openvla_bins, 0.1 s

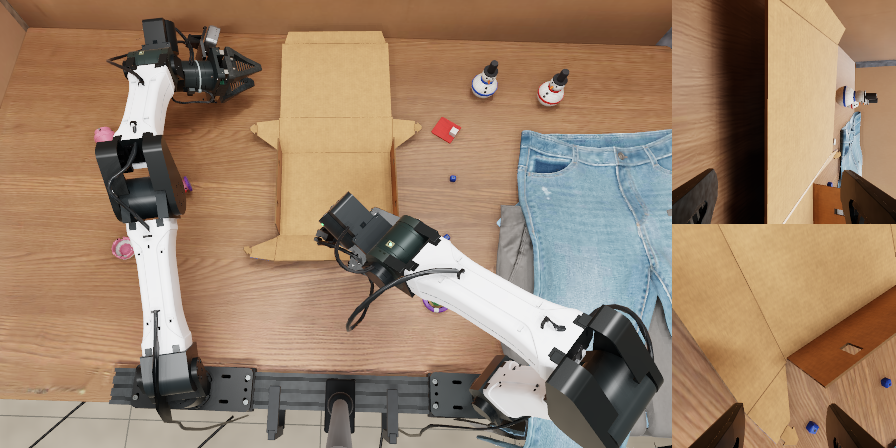R 70 22 825, 4 -12 99, 39 -91 -13, 36. L -168 -299 989, 87 -15 47, 42 -27 -87, 56. Camera 910, 0 -33 -94

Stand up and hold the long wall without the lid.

127 135 132 132 128 116 102 128 128 128 128 128 129 156
